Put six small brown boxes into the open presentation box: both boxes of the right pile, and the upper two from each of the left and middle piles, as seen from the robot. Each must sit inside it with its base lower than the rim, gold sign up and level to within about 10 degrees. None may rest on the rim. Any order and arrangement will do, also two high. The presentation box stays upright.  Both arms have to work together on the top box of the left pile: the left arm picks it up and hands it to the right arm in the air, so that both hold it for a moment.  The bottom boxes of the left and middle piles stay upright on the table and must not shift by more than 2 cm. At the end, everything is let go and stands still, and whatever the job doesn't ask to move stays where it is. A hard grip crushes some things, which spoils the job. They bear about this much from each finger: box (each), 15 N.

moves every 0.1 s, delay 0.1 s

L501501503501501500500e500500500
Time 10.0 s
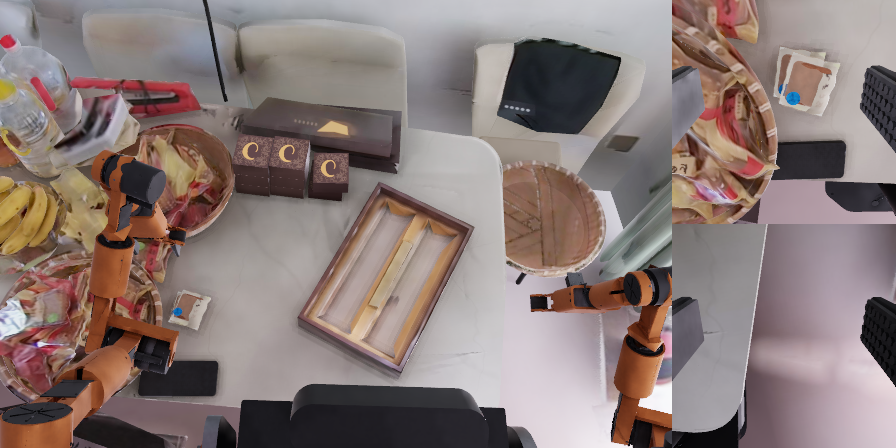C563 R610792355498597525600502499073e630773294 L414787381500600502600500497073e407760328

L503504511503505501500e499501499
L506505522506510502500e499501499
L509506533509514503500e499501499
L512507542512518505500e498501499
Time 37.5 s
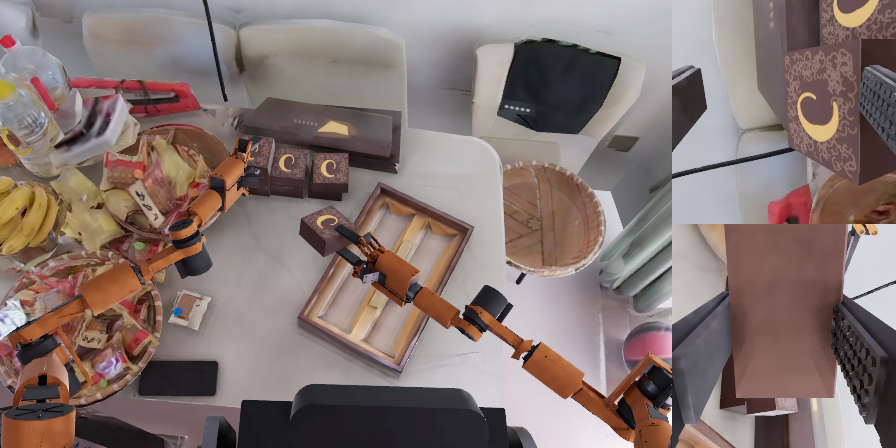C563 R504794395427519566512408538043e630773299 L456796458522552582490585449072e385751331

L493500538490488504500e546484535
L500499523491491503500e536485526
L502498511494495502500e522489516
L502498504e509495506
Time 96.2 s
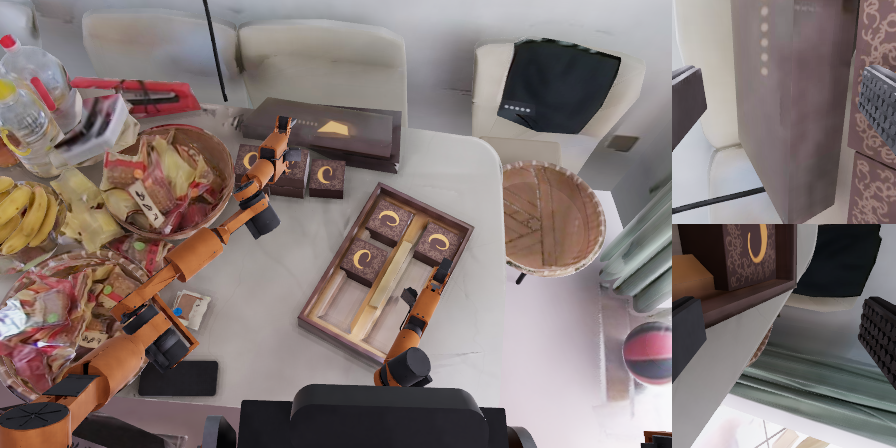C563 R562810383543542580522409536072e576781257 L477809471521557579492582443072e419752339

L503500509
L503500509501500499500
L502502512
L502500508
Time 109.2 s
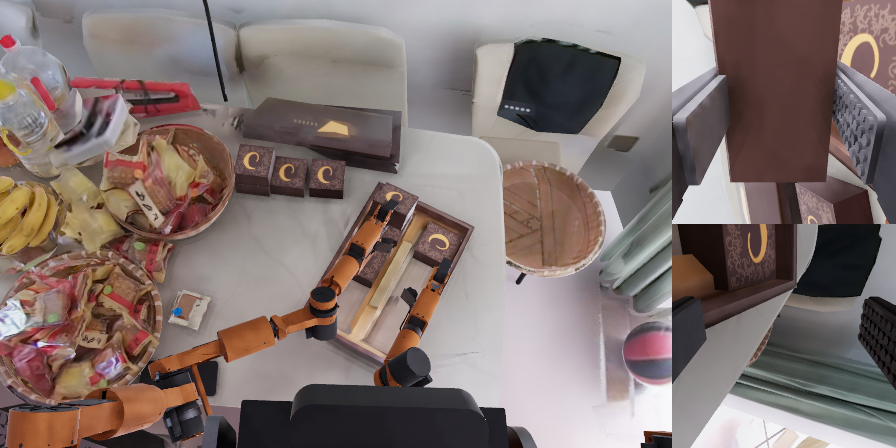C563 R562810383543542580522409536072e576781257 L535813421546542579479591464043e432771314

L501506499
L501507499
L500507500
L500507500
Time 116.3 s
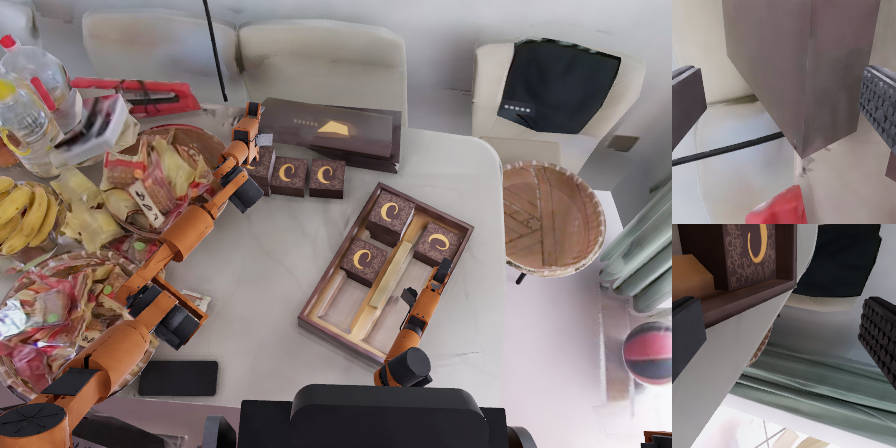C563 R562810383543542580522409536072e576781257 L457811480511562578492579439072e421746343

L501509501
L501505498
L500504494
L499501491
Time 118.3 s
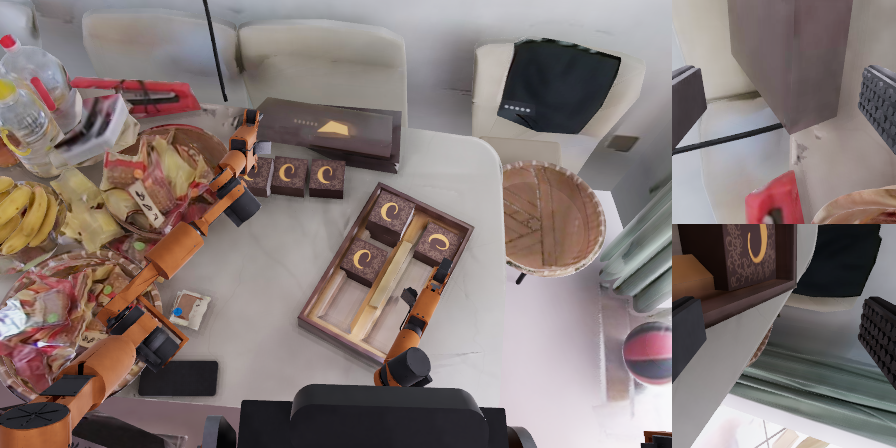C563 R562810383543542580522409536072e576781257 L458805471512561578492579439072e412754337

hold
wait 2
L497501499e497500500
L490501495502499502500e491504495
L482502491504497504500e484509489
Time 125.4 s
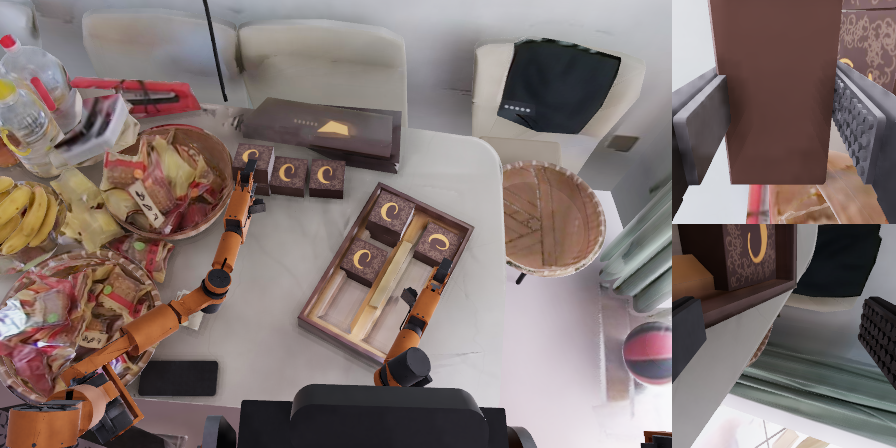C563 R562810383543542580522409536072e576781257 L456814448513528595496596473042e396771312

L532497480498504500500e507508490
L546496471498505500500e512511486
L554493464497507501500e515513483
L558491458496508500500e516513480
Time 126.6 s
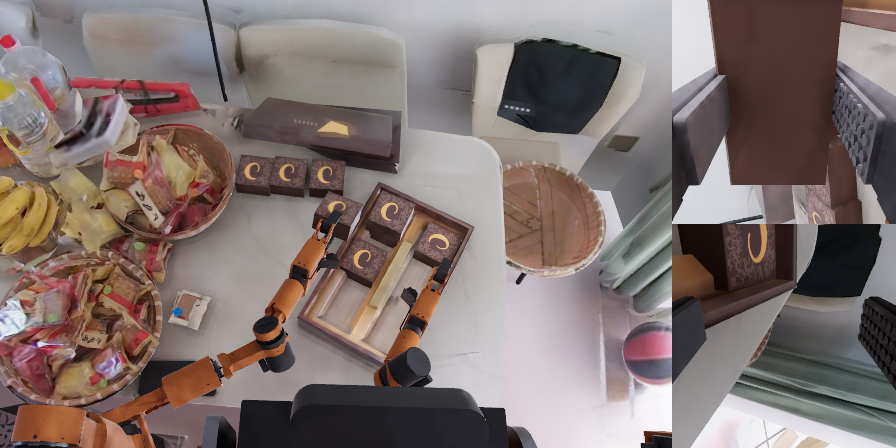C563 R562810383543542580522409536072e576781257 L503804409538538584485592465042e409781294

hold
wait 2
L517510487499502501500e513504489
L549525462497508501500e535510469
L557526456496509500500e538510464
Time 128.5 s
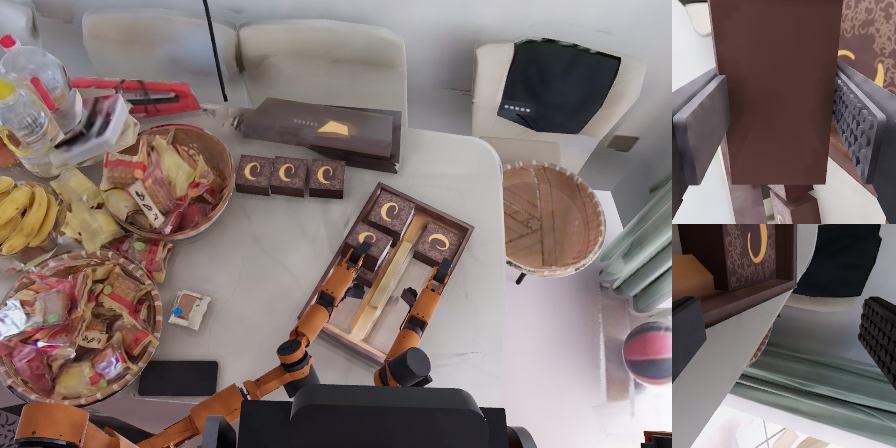C563 R562810383543542580522409536072e576781257 L519816396544543579478590463043e423784281

L500504500500500499531
L500503500500500500531
L500502500500500500523
L500501500500500500507
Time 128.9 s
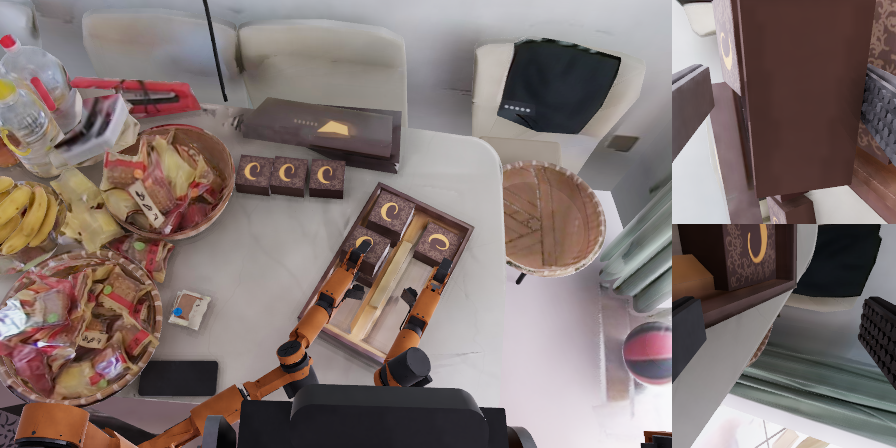C563 R562810383543542580522409536072e576781257 L519817396545542579478591463072e423784281

L500502500
hold
hold
L501501500
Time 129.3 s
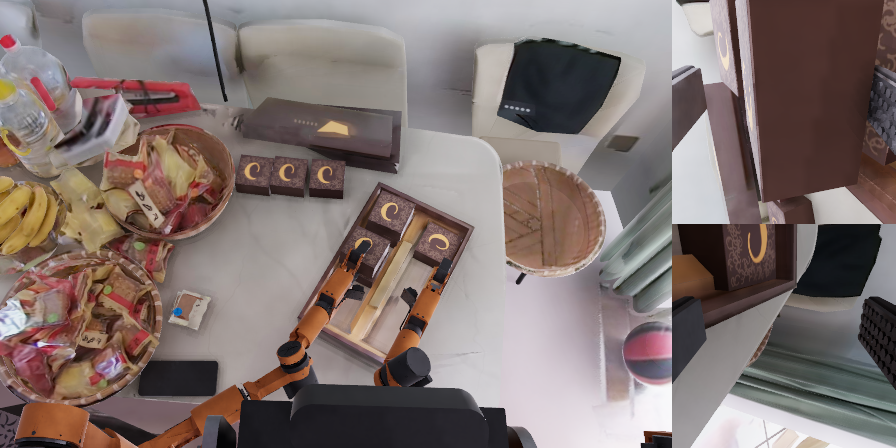C563 R562810383543542580522409536072e576781257 L519818396544543579478590463072e423784280

L499501496
L497500493
L497500494
L497501495
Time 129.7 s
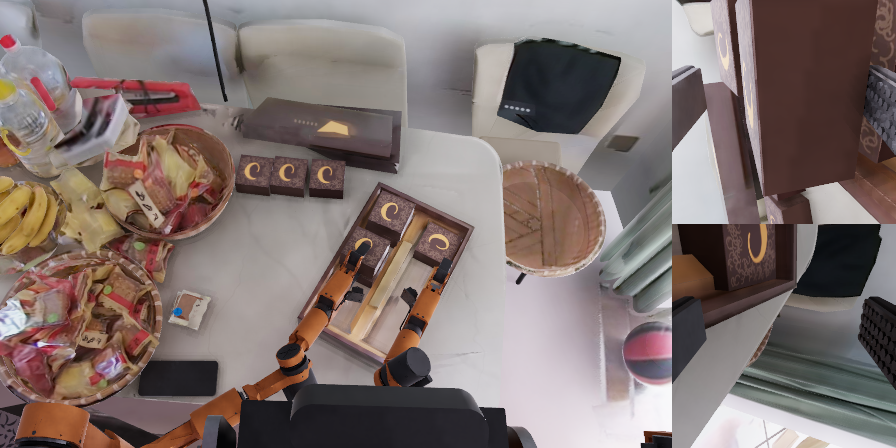C563 R562810383543542580522409536072e576781257 L519818394544542579479591463072e422785279

L497501495
L497501494
L498501496e502501491
L498500497e502501491
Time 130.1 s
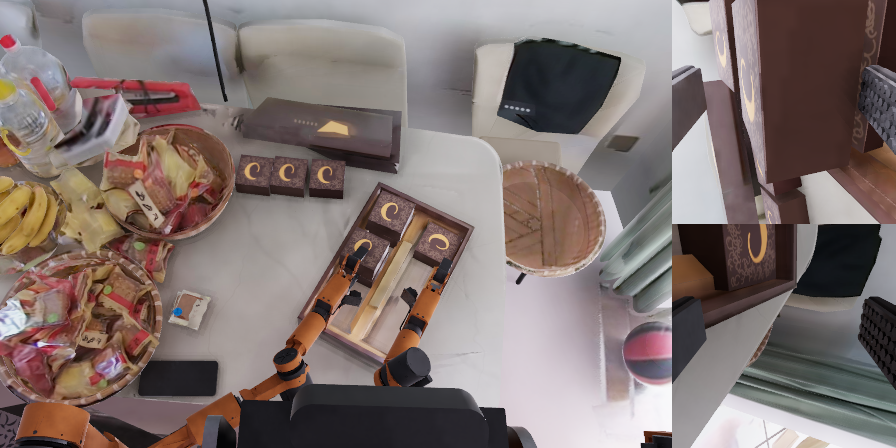C563 R562810383543542580522409536072e576781257 L517818392544543579478590463072e422785276

L497501496
L498501496
L498501496
L499500496
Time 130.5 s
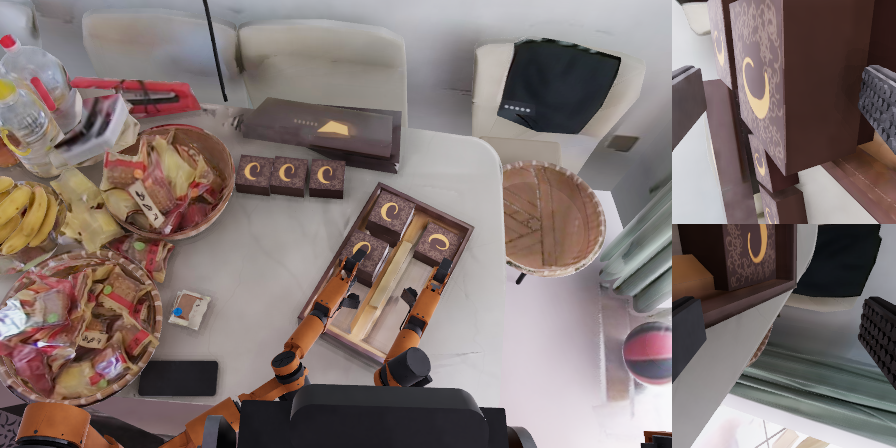C563 R562810383543542580522409536072e576781257 L517818391544542579479591463072e421785274

L499500498
L499495498
L498489497
L499492497
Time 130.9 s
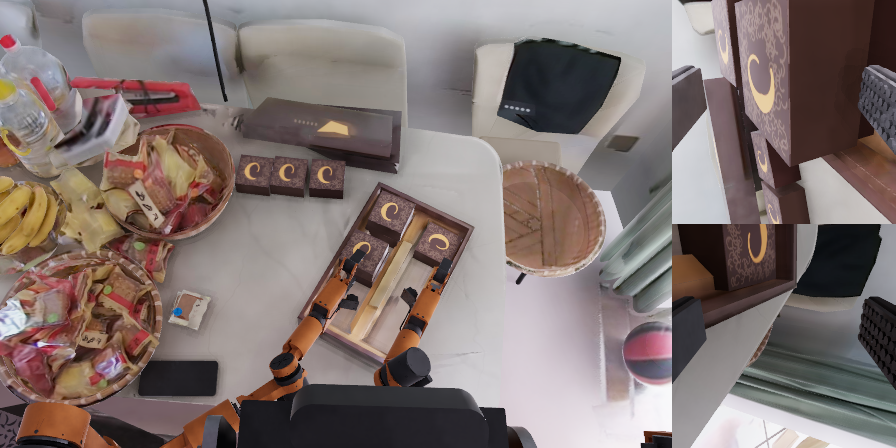C563 R562810383543542580522409536072e576781257 L516815390544542579479591463072e421785274

L500498499
Le503500496
Le503500496
hold
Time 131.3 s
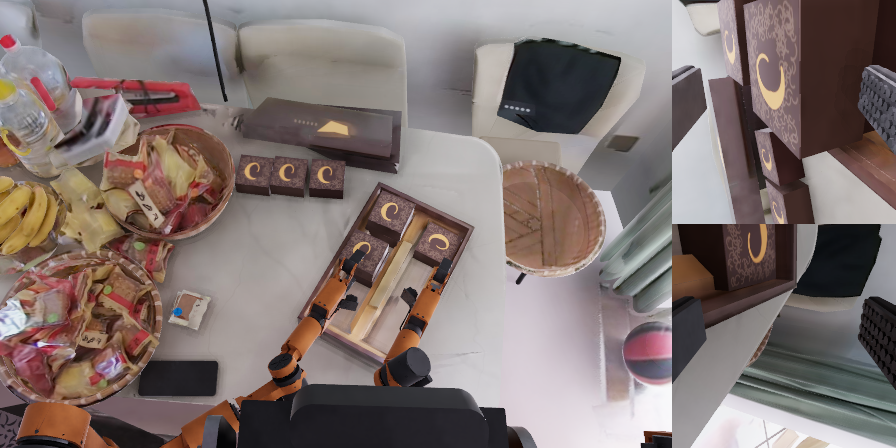C563 R562810383543542580522409536072e576781257 L516815390544542579478591463072e420785273

hold
hold
L498491503501499500500e502500499
L494467507501497500500e505500502
L489443508501496500500e509499506
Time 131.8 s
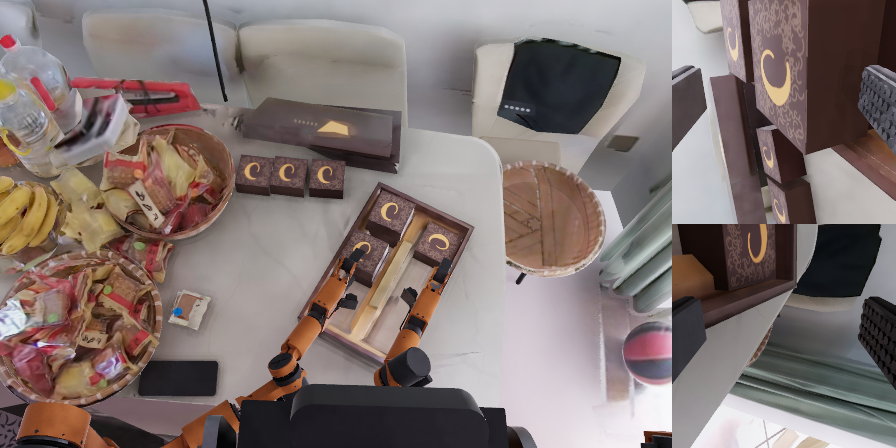C563 R562810383543542580522409536072e576781257 L514810391542542580478591464072e422785274

L488433502499497500500e511499508
L489437494497500500500e512498510
L493449488497503499500e510499508
L497469490498503499500e506499505
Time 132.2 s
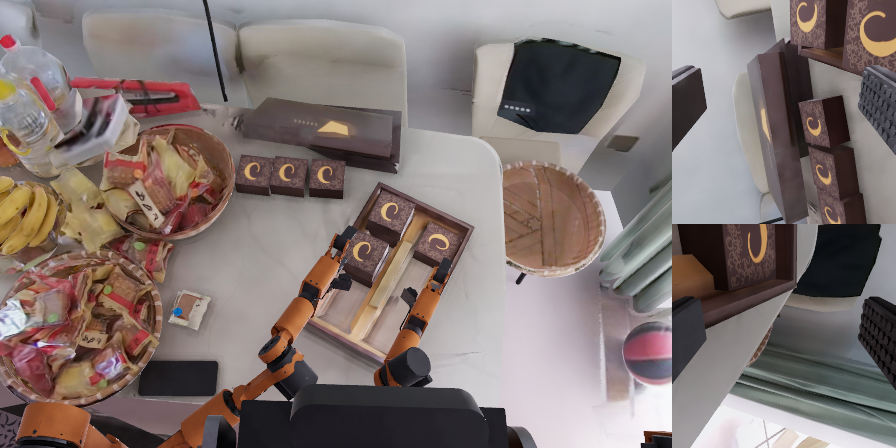C563 R562810383543542580522409536072e576781257 L509783389542544579478590461072e425785276

L499489495e503500502
L500498499
hold
hold
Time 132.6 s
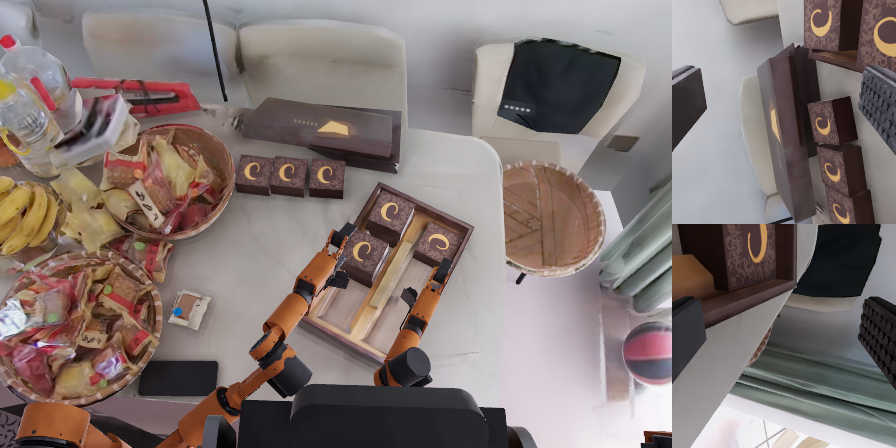C563 R562810383543542580522409536072e576781257 L509781388543545578478589461072e427784278

hold
L501502501e502500501
L506505506e502499506
L512509513500501502500e502498514
L516513519501503503500e503496521
L518517525501503503500e502495526
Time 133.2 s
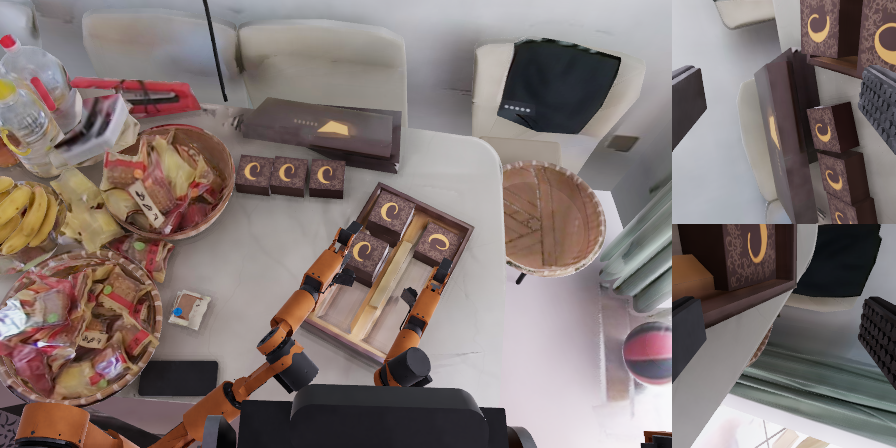C563 R562810383543542580522409536072e576781257 L514785392544545578475589462072e427783283

L519522531500503504500e503493531
L518524536500503504500e504490536
L515527541499502504500e504488538
L510529545498501504500e505485541
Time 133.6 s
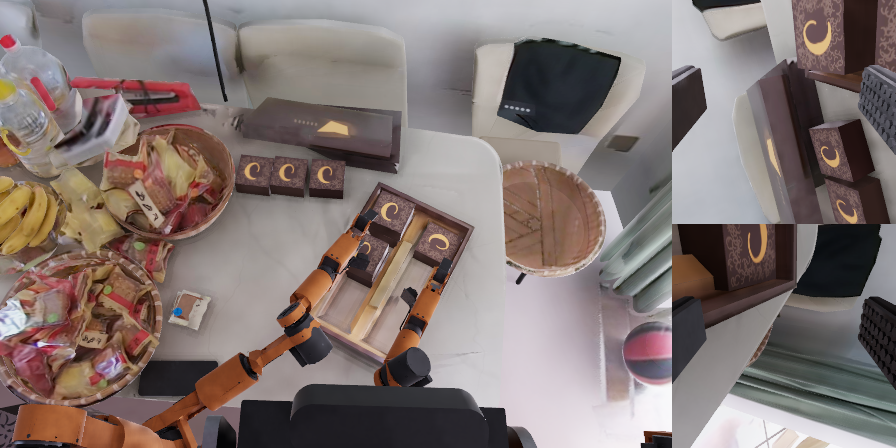C563 R562810383543542580522409536072e576781257 L522797407544549575467587462072e429779296

L504528548498500503500e504482542
L498529551497499502500e504480542
L492526552496498502500e505477541
L487522552496497501500e505475540
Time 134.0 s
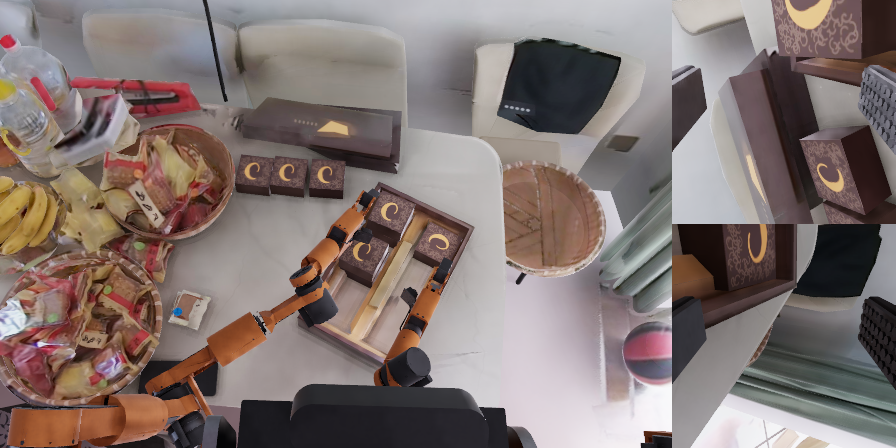C563 R562810383543542580522409536072e576781257 L522810427541554573465583458072e431772313

L482519551496496500500e505474537
L477515548496495500500e505473535
L475511544496494499500e504473532
L475508540496494499500e504474528
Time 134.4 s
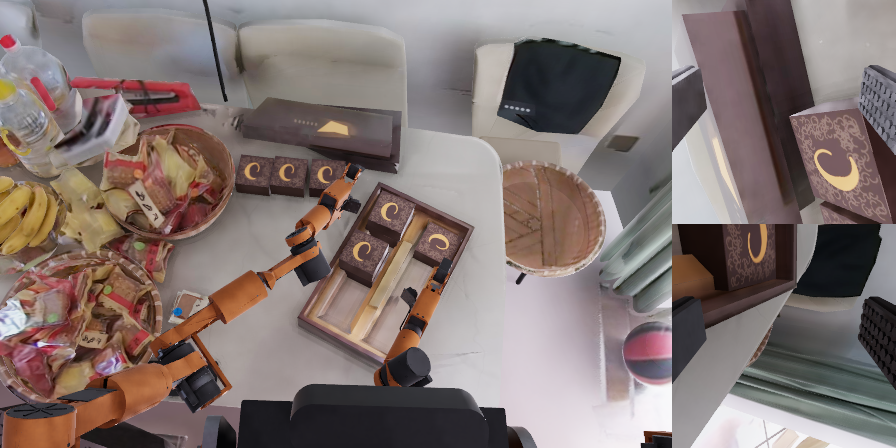C563 R562810383543542580522409536072e576781257 L513818447535559573468580450072e433761327

L476504535497495498500e504476524
L478501529498495498500e502479519
L481500522498495498500e502483515
L486498516499497499500e502487511
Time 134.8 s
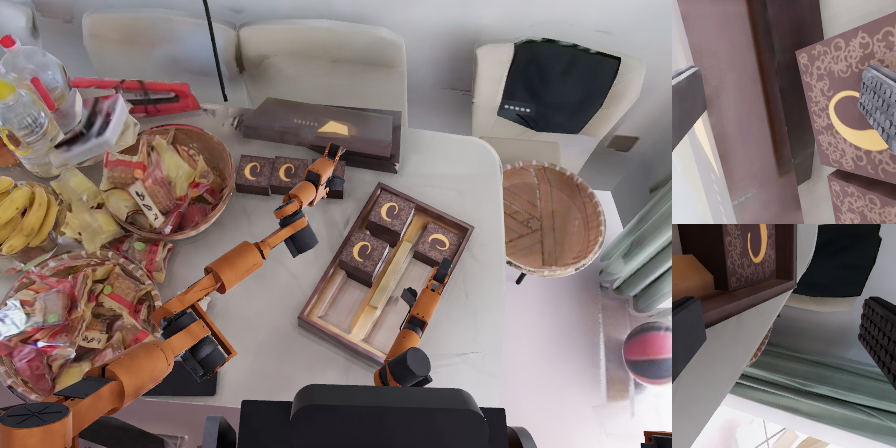C563 R562810383543542580522409536072e576781257 L503819460531561573474579444072e435753336

L492499509e501492506
L498499503e501497503
L500500501
hold
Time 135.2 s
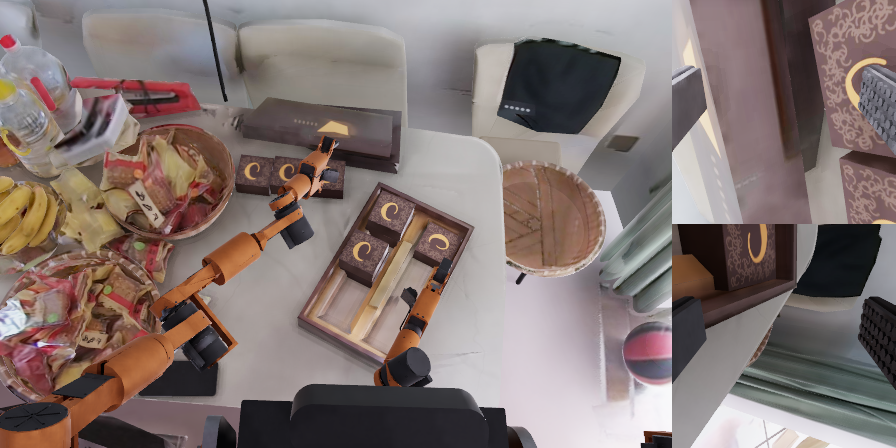C563 R562810383543542580522409536072e576781257 L501819462530562573475579444072e435750338

hold
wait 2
L502503502499499499500
L504508503
L504505502
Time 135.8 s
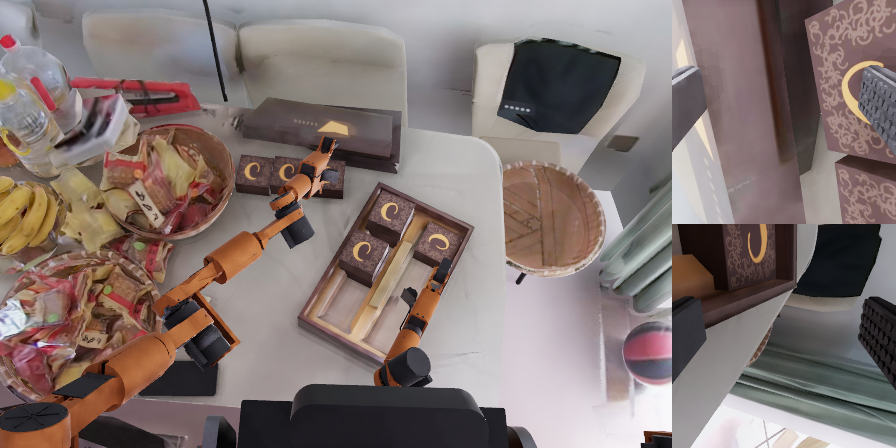C563 R562810383543542580522409536072e576781257 L502821463530562572476578443072e437749339

L502503501
L500503500
L500503500e496496504
L499504500e496495505
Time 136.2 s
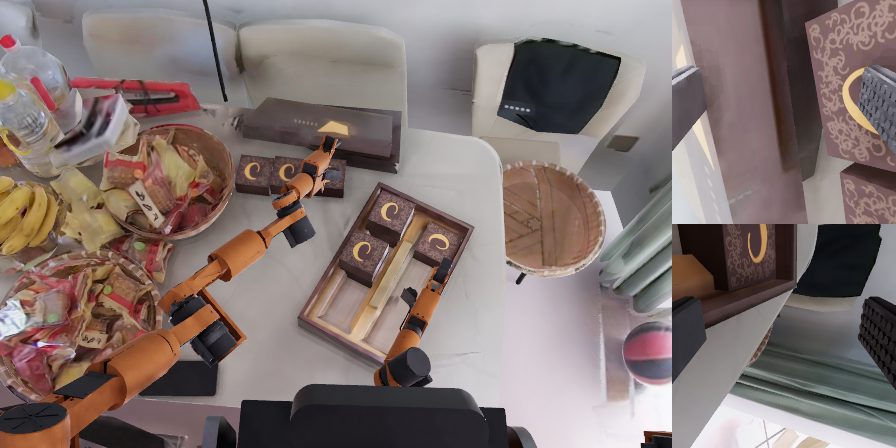C563 R562810383543542580522409536072e576781257 L504821463531561573477579443072e439747339

L500503500
L500502498
L500501496
L499501492
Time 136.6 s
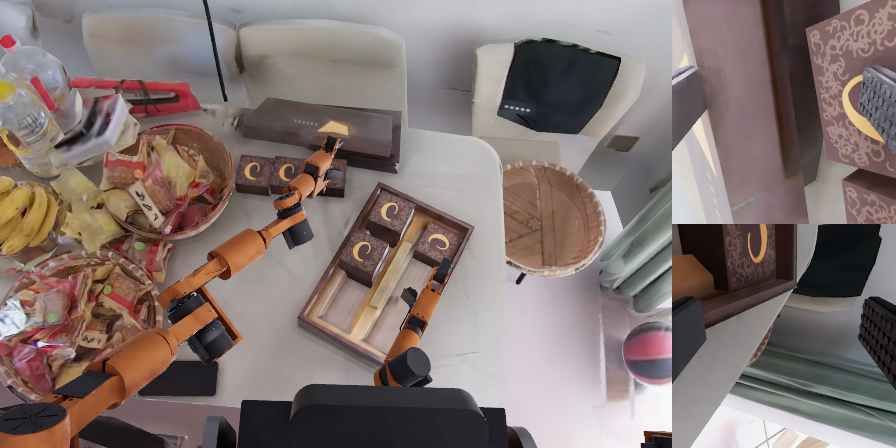C563 R562810383543542580522409536072e576781257 L504821463531561573477579444072e437747340

L499502489
L498503490
L498502491e488505498
L499501492e488504499
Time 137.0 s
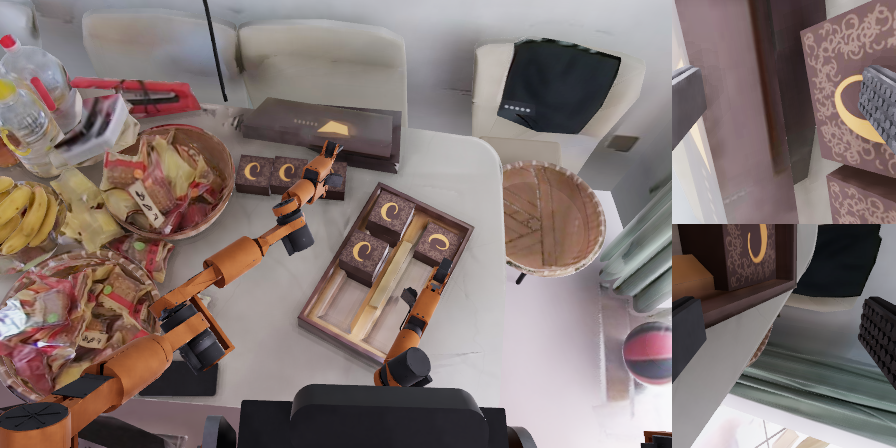C563 R562810383543542580522409536072e576781257 L504821459531561573477579444072e433751337

L498502493
L499502493
L499501494
L499501494
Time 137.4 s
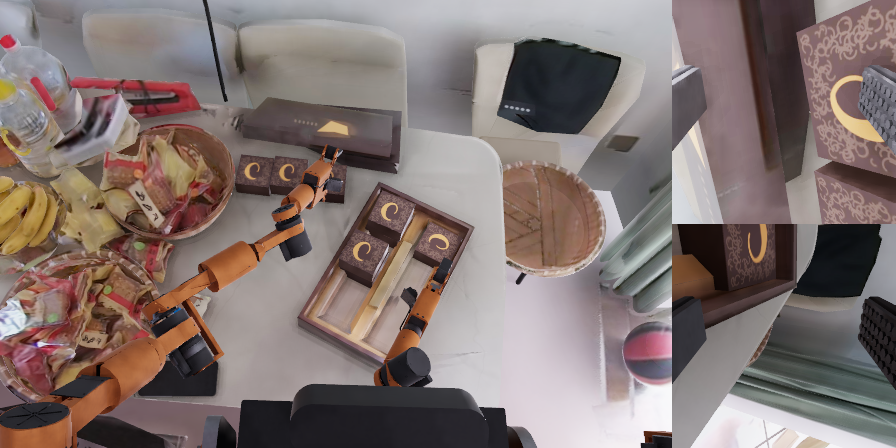C563 R562810383543542580522409536072e576781257 L503821456531561573477579444072e430753336

L499501495
L499501495
L499501496
L499502496
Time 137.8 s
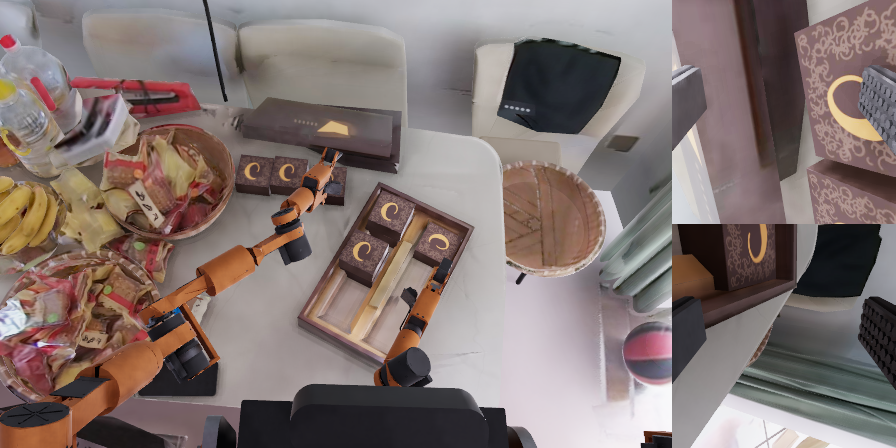C563 R562810383543542580522409536072e576781257 L503821455531561573477579444072e429755335

L500501497
L500501497
L499501497
L499501497
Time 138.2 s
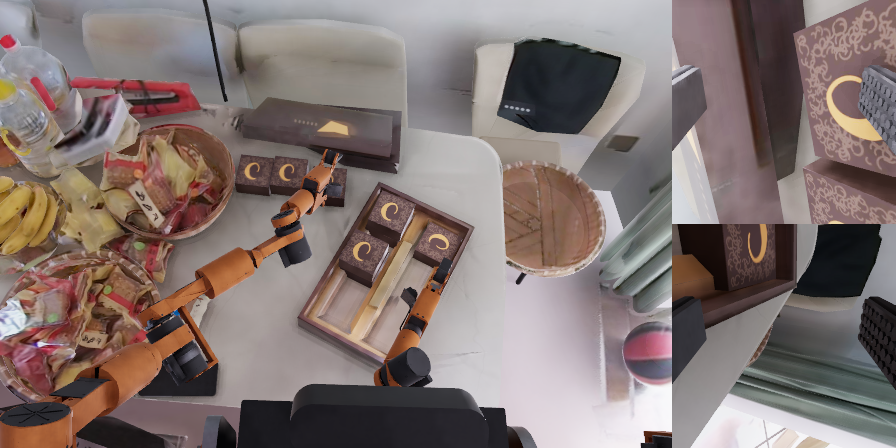C563 R562810383543542580522409536072e576781257 L503821454531561573477579444072e428755335

L499501497
L500501497
L500501497
L499501497
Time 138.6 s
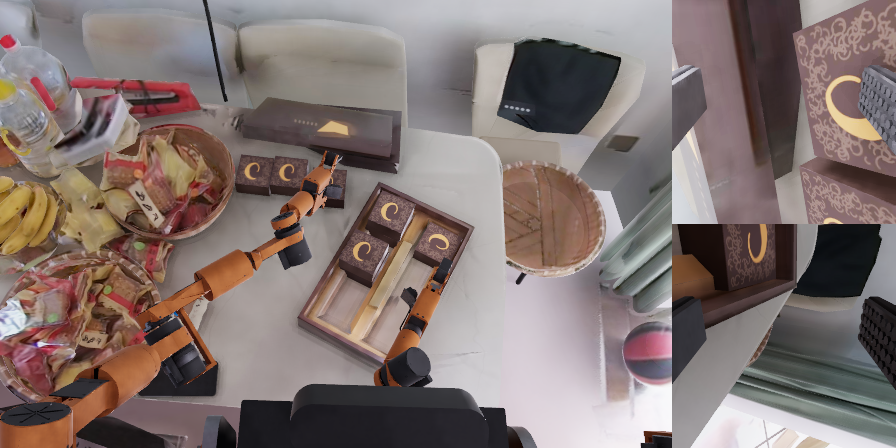C563 R562810383543542580522409536072e576781257 L503821453531561573477579444072e427756334

L499501498
L499501498
L499501497e502505495
L499502497e502505495
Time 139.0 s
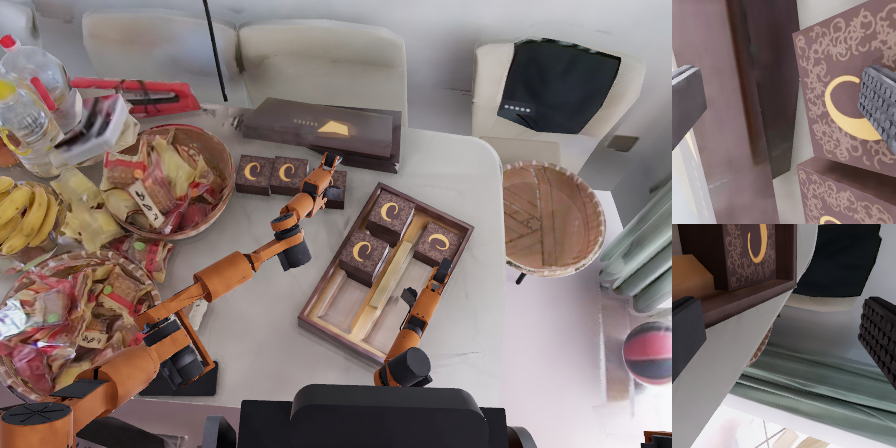C563 R562810383543542580522409536072e576781257 L503821452531561573476579444072e427757333

L500501497
L500501499
hold
hold
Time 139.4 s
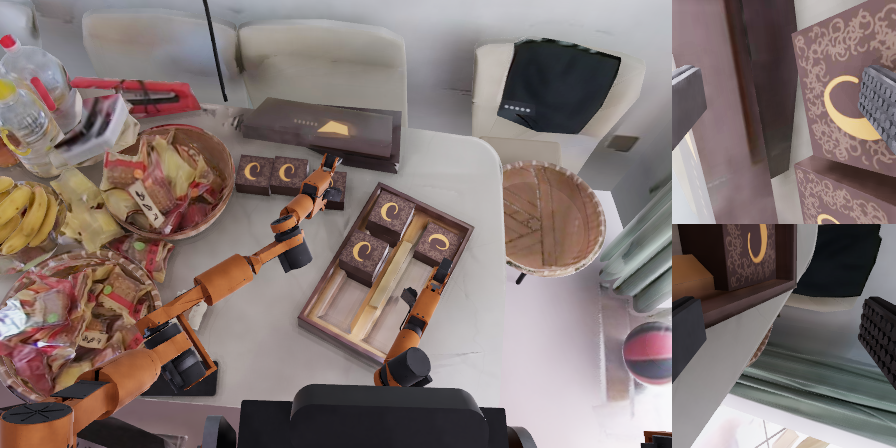C563 R562810383543542580522409536072e576781257 L503821451531561573476579444072e427758332

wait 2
L499501494
L499502488
L499503491
L498503491
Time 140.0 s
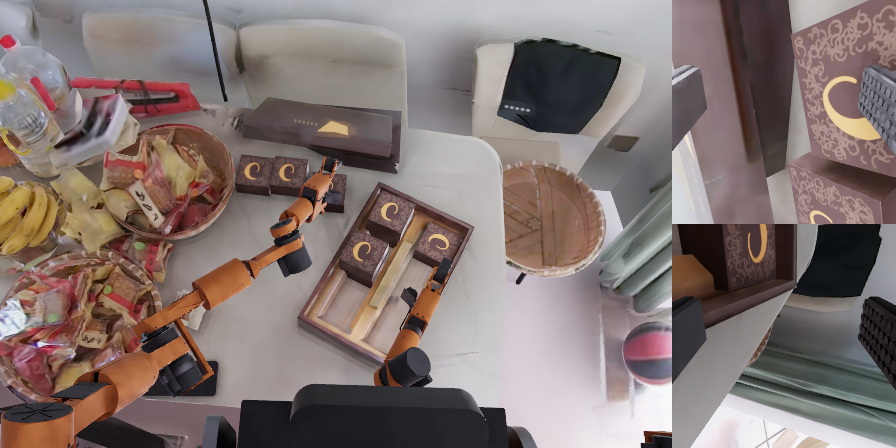C563 R562810383543542580522409536072e576781257 L503821448531561573477579444072e425761330

L498503488
L498503491
L498503491
L498504487
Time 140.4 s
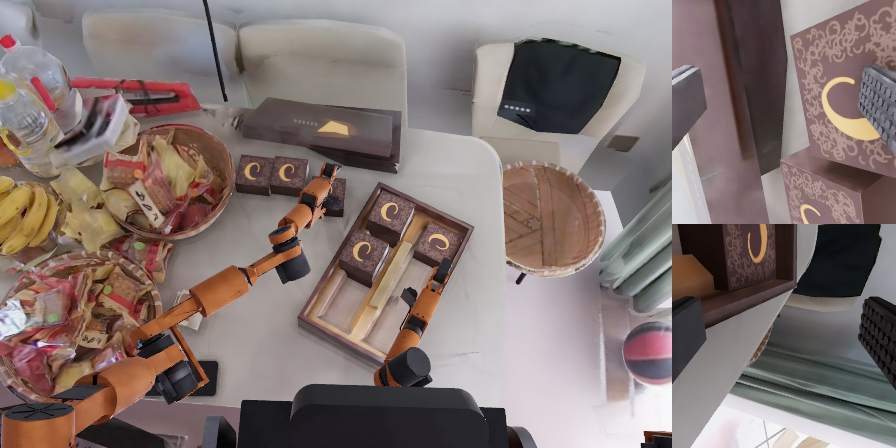C563 R562810383543542580522409536072e576781257 L503821445531560573477580444072e423763328

L498505491
L498504491
L498504487e499510486
L498504490e501509488
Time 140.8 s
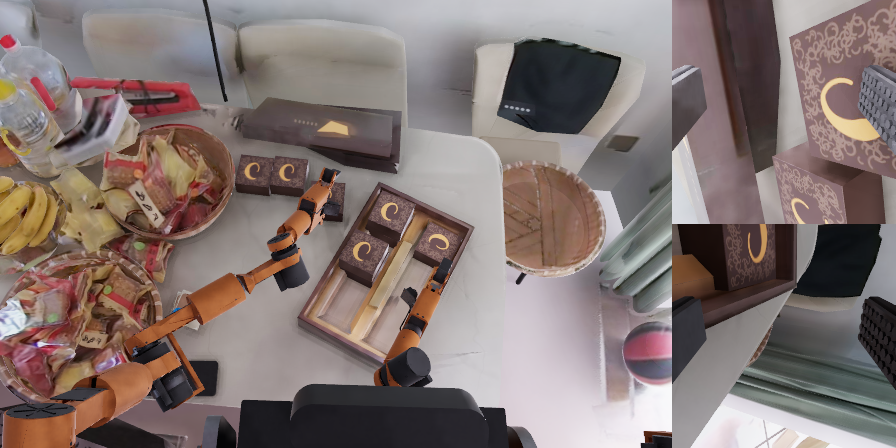C563 R562810383543542580522409536072e576781257 L502821441532560574476580445072e421765324

L495504492
L492504491
L491504490
L490504489
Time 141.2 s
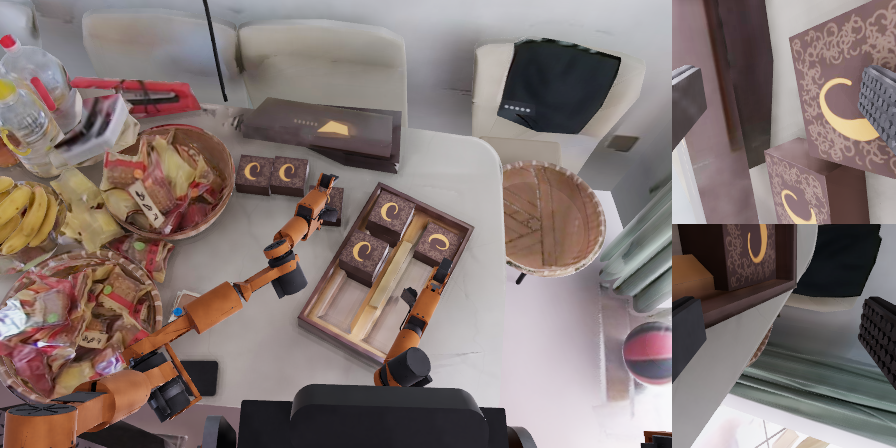C563 R562810383543542580522409536072e576781257 L500821438532560574477580445072e420768321

L488503491499497500500
L486503492499495500500
L485504492499494501500
L485504492499494501500e505509485
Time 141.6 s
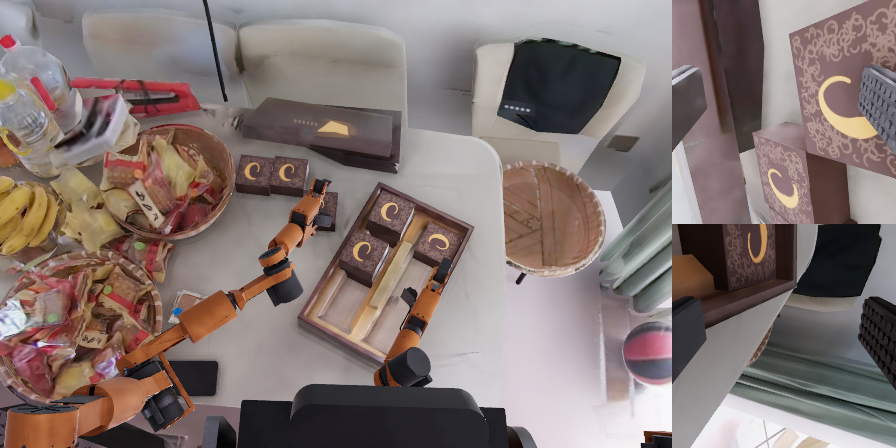C563 R562810383543542580522409536072e576781257 L496821435528560575480580444072e418771317

L486503492499494501500e505509485
L486504491499494500500
L486504492500494500500
L486503492500494501500
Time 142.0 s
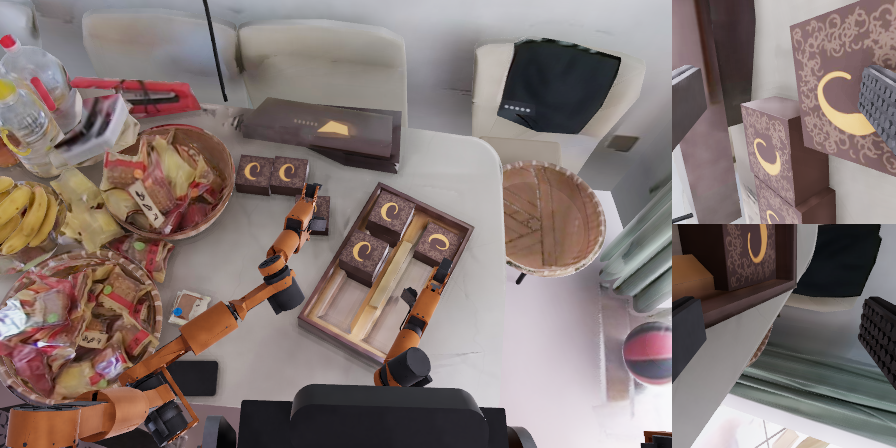C563 R562810383543542580522409536072e576781257 L491821432522560577486580442072e419774312

L485504492499494501500
L485504492499494500500
L486503492499494501500
L486504491499494501500
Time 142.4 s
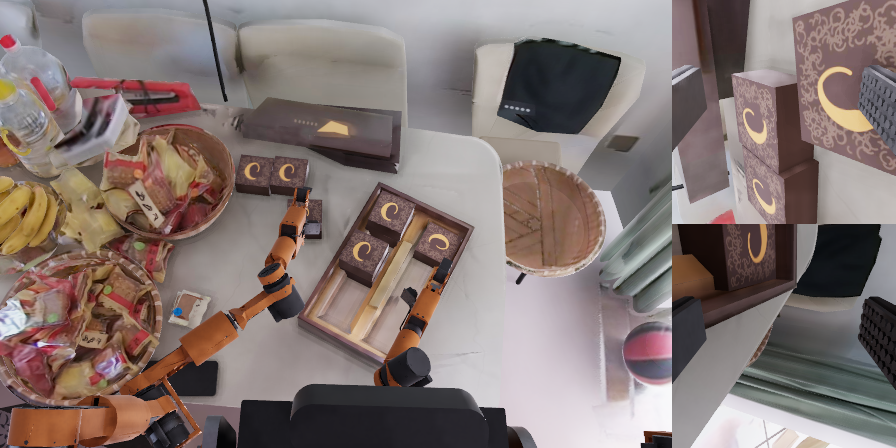C563 R562810383543542580522409536072e576781257 L485821429515560579491580441072e420776307

L486503492499494500500
L486503492499494500500
L486503492499494501500
L485504491499494501500
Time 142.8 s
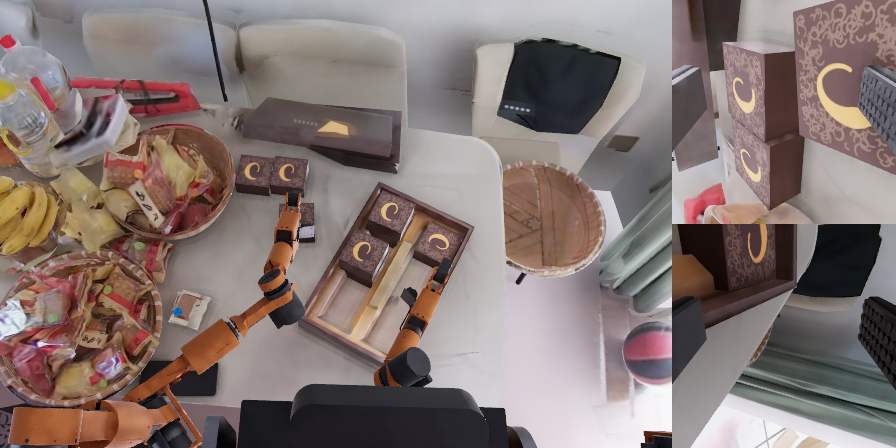C563 R562810383543542580522409536072e576781257 L480821427508560580496580440072e421778304

L486503491499494501500e497502494
L486503492500495501500e497502495
L491504495499497501500
L491504495499497501500
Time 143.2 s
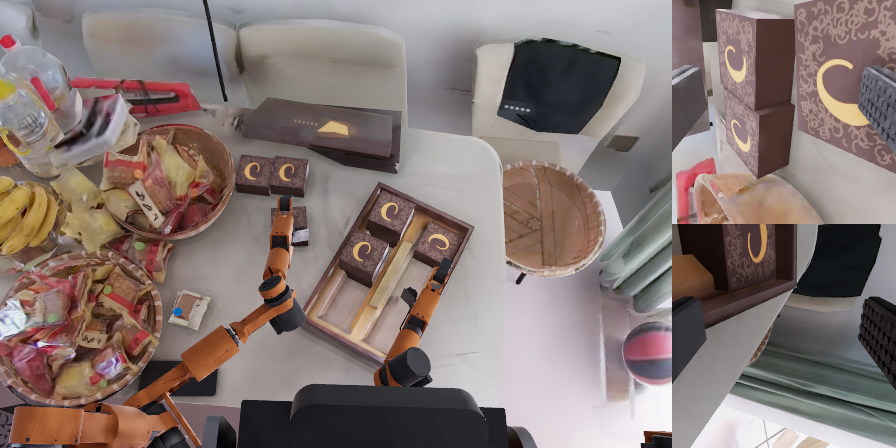C563 R562810383543542580522409536072e576781257 L475821425503560580500580440072e421779301

L489503493499496500500
L491503494499496500500
L491503495499496501500
L491503495499496501500
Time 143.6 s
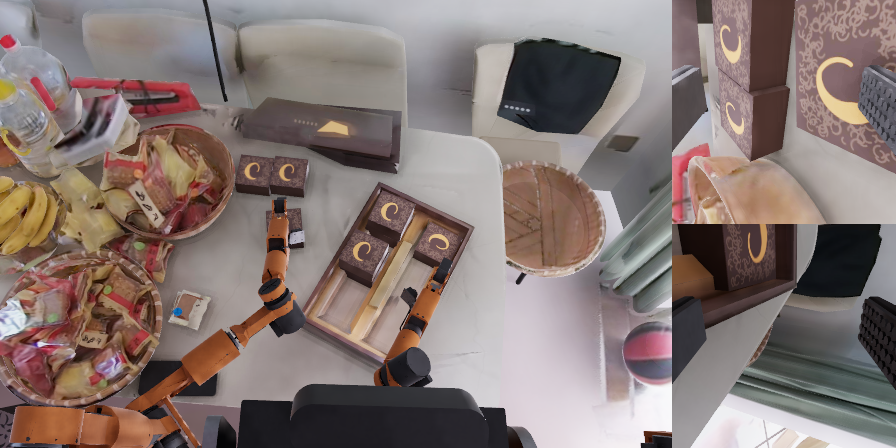C563 R562810383543542580522409536072e576781257 L472821423498560580504580440072e421779300

L491503494499497500500e496500499
L493503495e494500501
L495503497
L495503497
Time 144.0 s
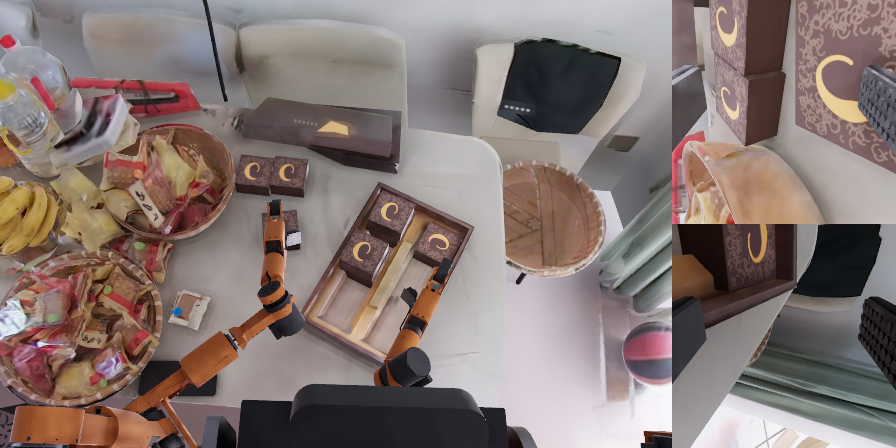C563 R562810383543542580522409536072e576781257 L470821422497560580506580440072e420779299

L496497497
L497491498
L499489499
L500487500
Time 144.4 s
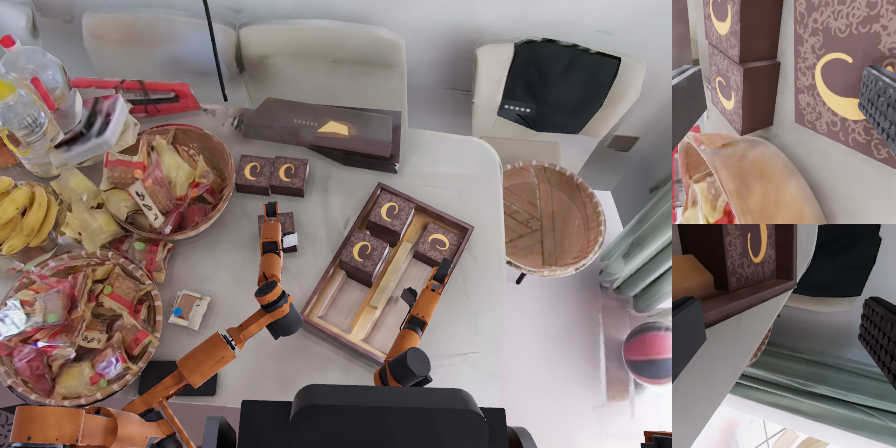C563 R562810383543542580522409536072e576781257 L467820420495562578505578438072e419780299

L500491500
L500497501
hold
hold
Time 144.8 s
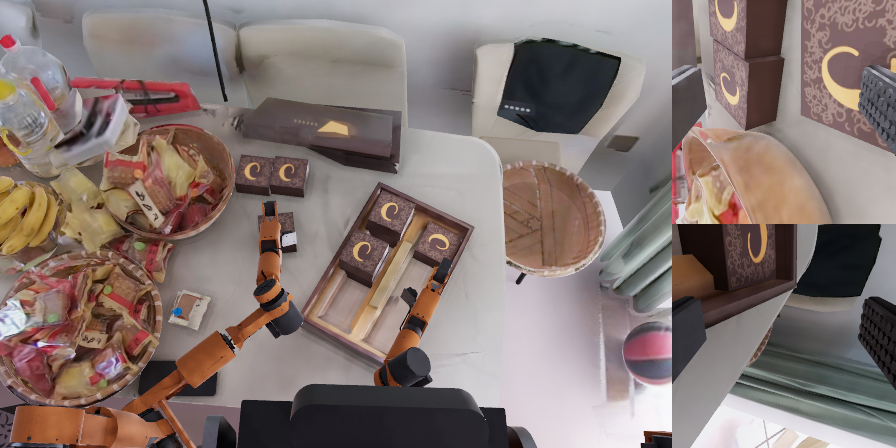C563 R562810383543542580522409536072e576781257 L467819420495563578506578438072e418779299

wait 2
L501499502500501501500e499499501
L501499505499506501500e489498506
L501498508498512501500e476495511
L501495511497517500500e466491516
L502490512498519500500e462488518
